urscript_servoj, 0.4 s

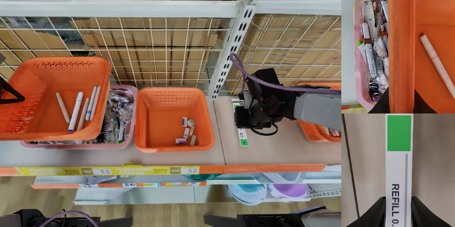R joints 11 92 52 -34 6 14, 323 -265 61, 31 -5 -95, -7 -100 3, 25. L joints 27 88 85 -73 20 20, 307 402 221, 36 -21 -91, 3 -97 23, 13. Camera 53 4 553, 53 -2 -85, -1 -100 1
servoj([0.1946, 1.5975, 0.9139, -0.5910, 0.1034, 0.2436]) # right
rq_move(185) # right
servoj([0.4644, 1.5387, 1.4906, -1.2767, 0.3514, 0.3570]) # left
rq_move(217) # left

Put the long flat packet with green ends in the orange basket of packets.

servoj([0.0182, 1.5286, 0.9974, -0.6913, 0.0565, 0.1491]) # right
rq_move(255) # right
rq_move(255) # left
